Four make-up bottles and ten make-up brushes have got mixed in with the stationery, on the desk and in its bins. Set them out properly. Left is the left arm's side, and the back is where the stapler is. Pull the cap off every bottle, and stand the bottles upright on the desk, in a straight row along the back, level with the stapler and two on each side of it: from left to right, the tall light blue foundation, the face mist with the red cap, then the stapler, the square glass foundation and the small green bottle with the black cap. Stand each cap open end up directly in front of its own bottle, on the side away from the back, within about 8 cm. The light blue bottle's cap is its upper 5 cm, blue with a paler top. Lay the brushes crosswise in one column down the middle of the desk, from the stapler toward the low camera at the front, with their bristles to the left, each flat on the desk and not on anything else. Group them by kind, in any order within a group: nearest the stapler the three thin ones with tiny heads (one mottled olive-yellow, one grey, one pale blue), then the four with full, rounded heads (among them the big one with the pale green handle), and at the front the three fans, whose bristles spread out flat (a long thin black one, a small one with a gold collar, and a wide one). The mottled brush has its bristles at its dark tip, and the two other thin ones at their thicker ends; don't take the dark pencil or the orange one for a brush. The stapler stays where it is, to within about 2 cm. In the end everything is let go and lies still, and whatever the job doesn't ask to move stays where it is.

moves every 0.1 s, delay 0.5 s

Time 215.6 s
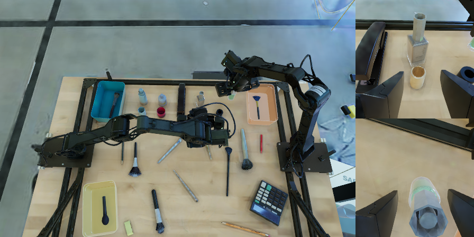C566 R574753394495599514597501525049 L532742361513555583599494488036

R500501499500500500463
R500500499500500500472
R500500500500500500472
R500501500500500500472
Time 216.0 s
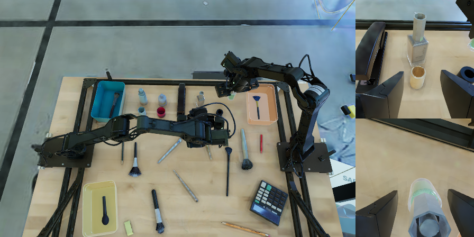C566 R573755394495599514597501525044 L532742361513555583599494488036

R501494500
R501488499
R499488500
R499494500
